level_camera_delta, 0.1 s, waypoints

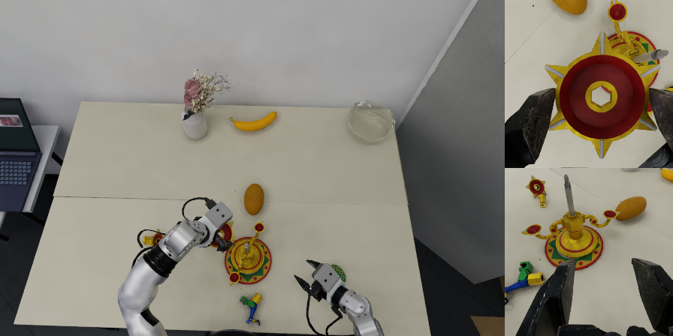R 119 952 186, -67 43 61, 67 0 74, 45. L -105 918 277, 31 91 28, 68 -1 -73, 75. Camera 1107, -1 89 46, 100 2 0

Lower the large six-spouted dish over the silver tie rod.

R500500500500500500501 L533494499501508502460
